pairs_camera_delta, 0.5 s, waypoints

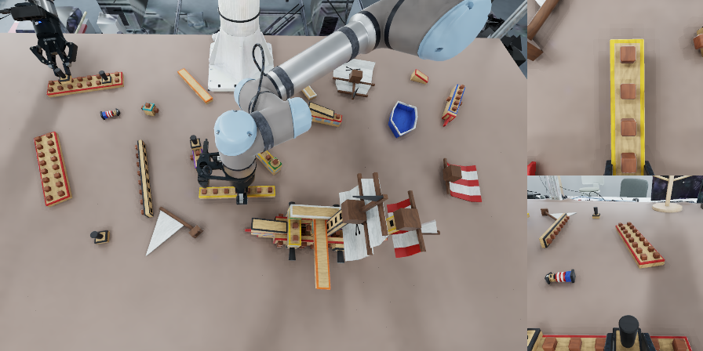R -701 -360 836, 19 97 17, -96 22 -15, 31. L -62 46 709, -4 42 91, -4 -91 42, 31. Camera 704, 5 -42 -91

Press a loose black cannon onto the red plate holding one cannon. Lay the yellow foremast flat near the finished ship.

R: position x=+0 y=+0 z=+0 rotation rx=+0.0 ry=+0.0 rz=-0.1 grip=-30 | L: position x=+0 y=+3 z=+6 rotation rx=+0.0 ry=-0.1 rz=+0.0 grip=-31
